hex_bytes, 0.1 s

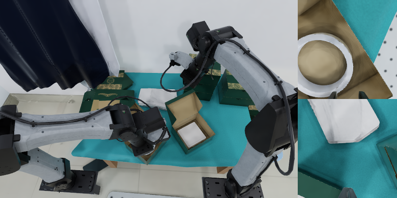R 122 533 422, -24 95 17, 60 1 80, 0. L -35 634 210, 20 98 7, 31 0 -95, 17. Camera 738, -3 84 55, 100 4 0

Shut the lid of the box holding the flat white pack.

800800800800800800FFF800800800800800800D46
